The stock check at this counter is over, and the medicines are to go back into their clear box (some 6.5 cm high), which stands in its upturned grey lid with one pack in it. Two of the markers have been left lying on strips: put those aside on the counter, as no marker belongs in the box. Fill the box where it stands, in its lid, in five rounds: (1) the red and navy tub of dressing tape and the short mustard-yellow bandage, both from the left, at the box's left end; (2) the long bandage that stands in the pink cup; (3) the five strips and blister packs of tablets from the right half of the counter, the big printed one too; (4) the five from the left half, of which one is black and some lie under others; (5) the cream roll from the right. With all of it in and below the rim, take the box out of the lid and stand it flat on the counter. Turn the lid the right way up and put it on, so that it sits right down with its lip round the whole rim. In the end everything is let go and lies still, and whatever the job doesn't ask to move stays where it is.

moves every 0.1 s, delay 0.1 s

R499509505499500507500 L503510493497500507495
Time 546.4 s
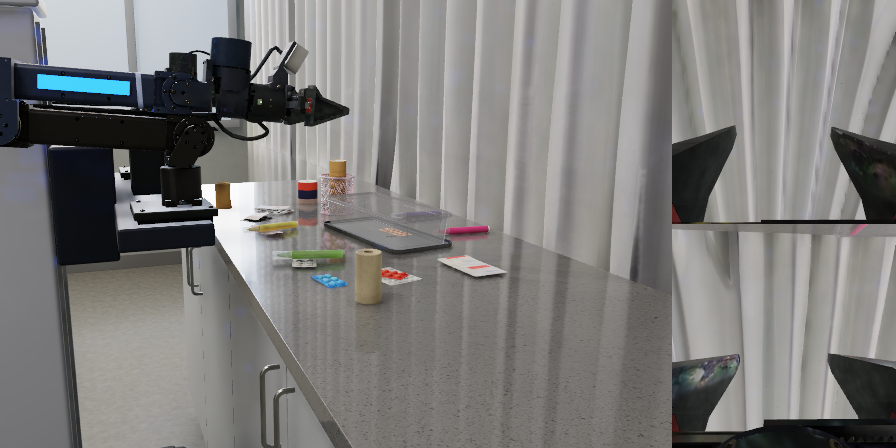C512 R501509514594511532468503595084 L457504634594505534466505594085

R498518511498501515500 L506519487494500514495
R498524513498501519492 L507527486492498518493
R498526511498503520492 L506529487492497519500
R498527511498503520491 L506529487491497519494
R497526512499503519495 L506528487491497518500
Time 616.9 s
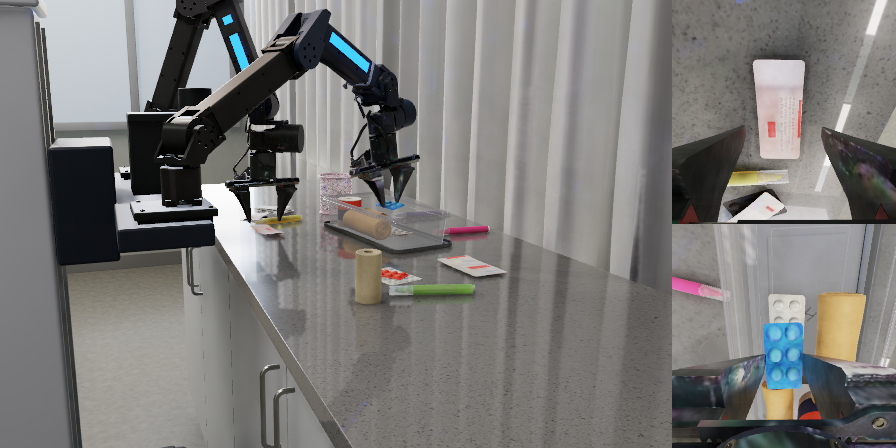C512 R530563591513599507413515454035 L460572599499600500412499453068

R503514503
R503511503
R503511503
R502512503
R502511503
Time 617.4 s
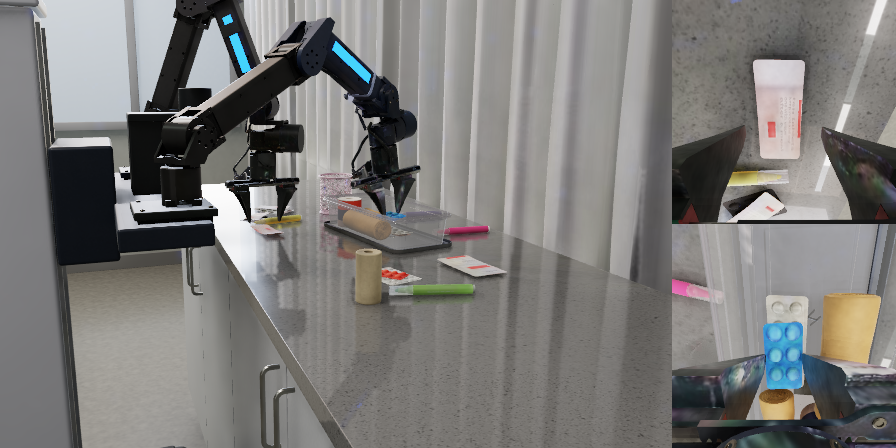C512 R530568592513599507413515454035 L460572599499600500412499453068

R502510503
R502510503
R502510503
R502507503501500498514
R502505503501500498508
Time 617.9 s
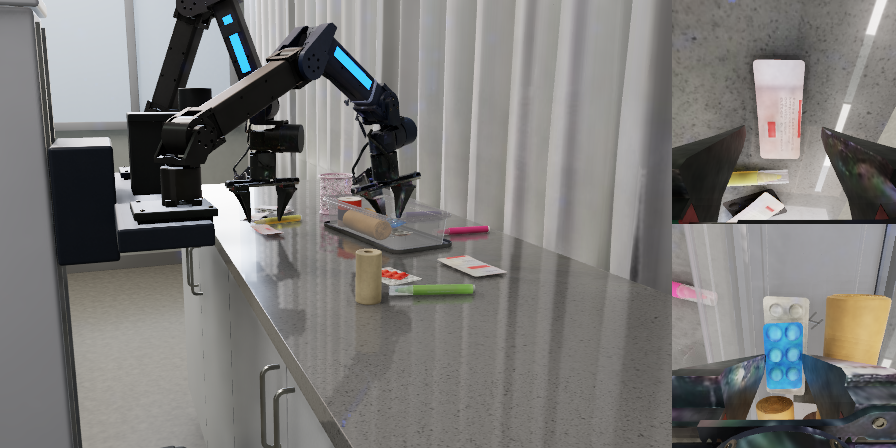C512 R530572592513599507412515454037 L460572599499600500412499453068

R502503503
R502501503
R501500503
R502500503
R502500503
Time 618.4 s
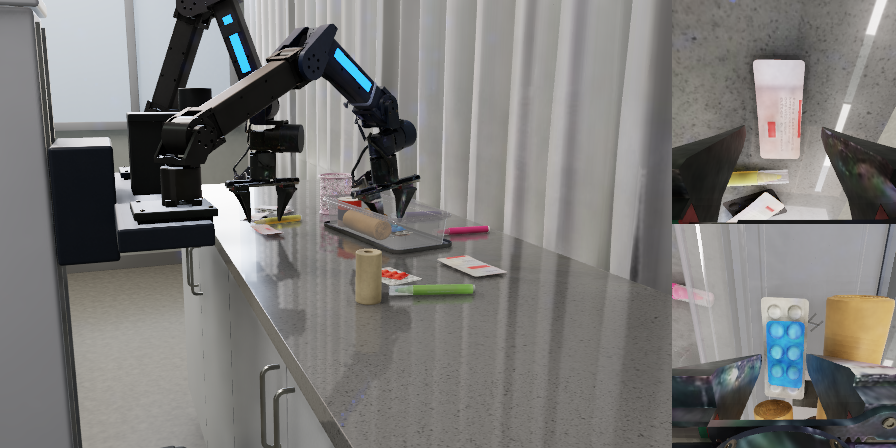C512 R530573592514599508413516454042 L460572599499600500412499453068

R501500502
hold
hold
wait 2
R497482497
R495464496499501500500
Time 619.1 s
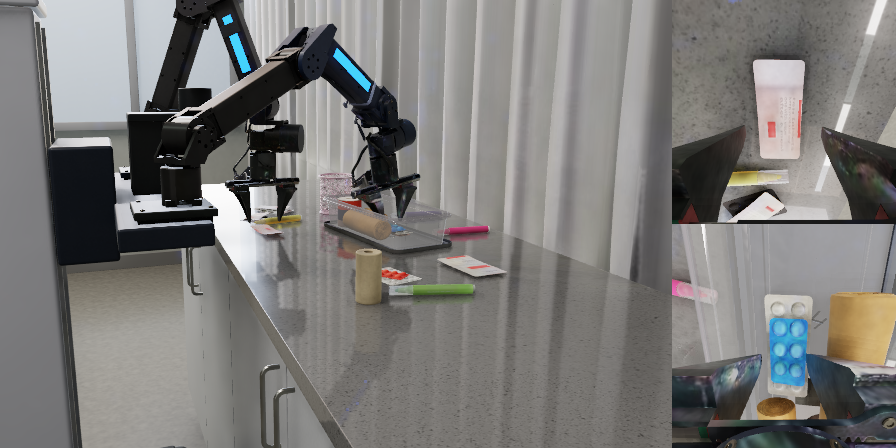C512 R530572592515599508413517454042 L460572599499600500412499453068

R494453495
R493454493
R493473479498499502506
R494488466497498503506
R497496468498498503500
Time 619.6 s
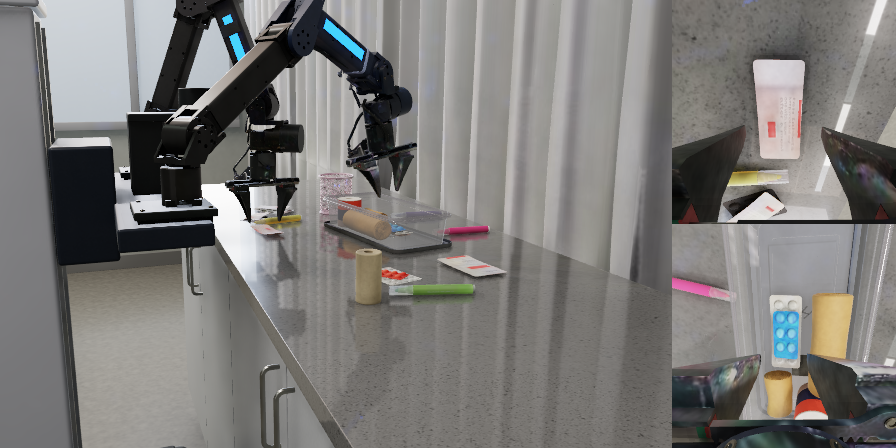C512 R528555588515599507412516455045 L460572599499600500412499453068

R500497470500498502506
R498498470501497502505
R497499466500497502500
R498501464500497502506
R498502465501496502506
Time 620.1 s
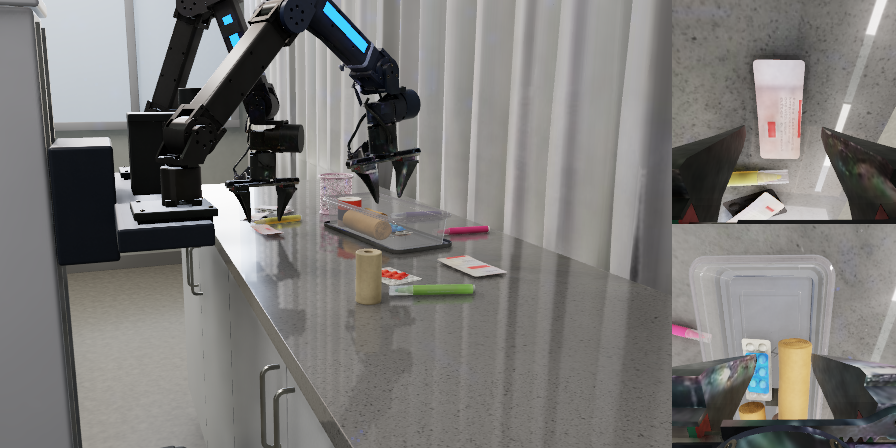C512 R527556570510599503412511453053 L460572599499600500412499453068

R498502466501496502500
R497502466500497502506
R497503465500497502506
R497503465500497502500
R497504465501496502506
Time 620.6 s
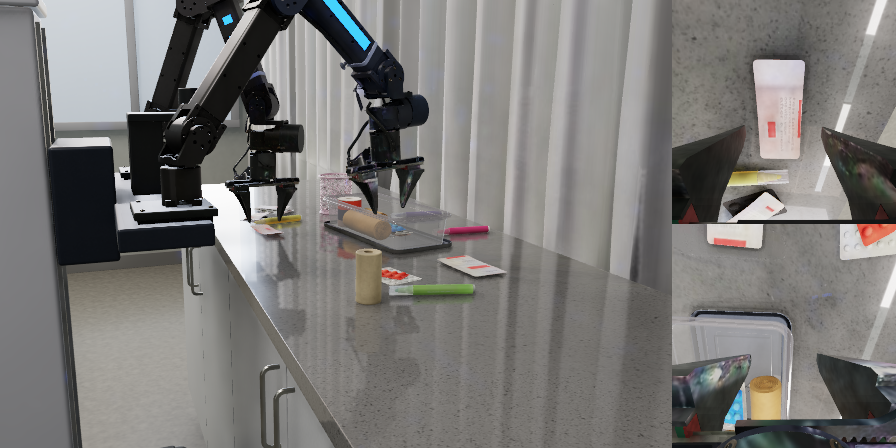C512 R526558550507600502413507451063 L460572599499600500412499453068

R497505466501496502505
R497505465500496502500
R497506466500497502506
R496507465500497502506
R496508466501496502500
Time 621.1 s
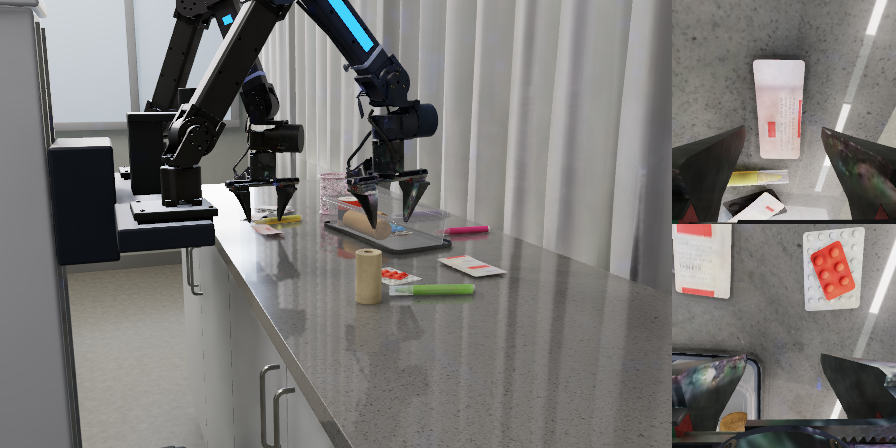C512 R524561534504600500414504449071 L460572599499600500412499453068

R496509466501496502506
R497510469501496502505
R497509473500497502500
R497507480500497501500
R496509485500497502506
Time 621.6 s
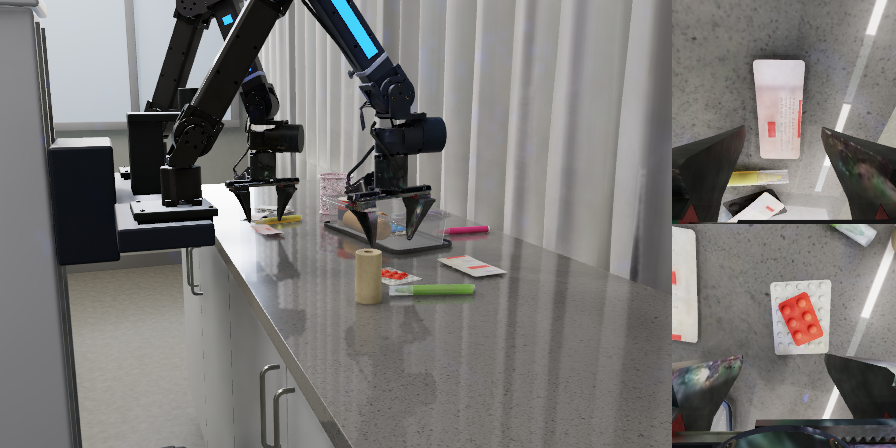C512 R524566519502600500416501447078 L460572599499600500412499453068

R497510488500497502506
R497509490
R497508492
R497507493
R497506493500499502500
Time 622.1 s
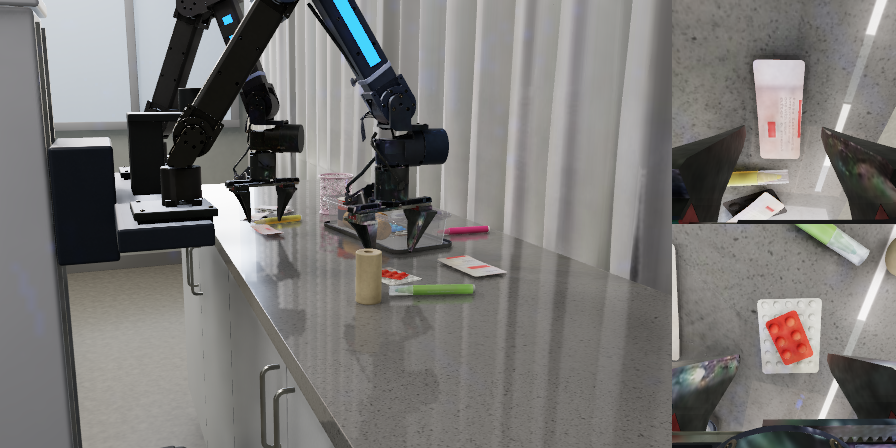C512 R523570514501600499417500445083 L460572599499600500412499453068

R497505494
R497505494
R498504495
R497503496
R496501498
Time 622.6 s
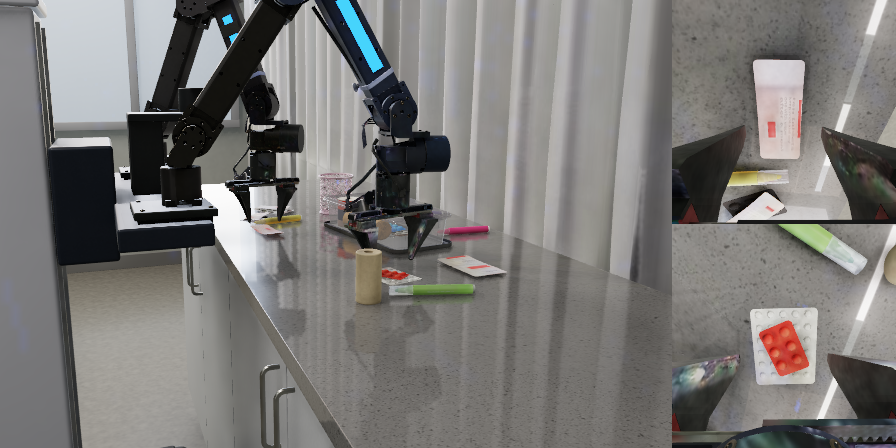C512 R523573511500600499417499445083 L460572599499600500412499453068

R497500499
R497500499
R497500499
R497500499
R497500499
R497500500
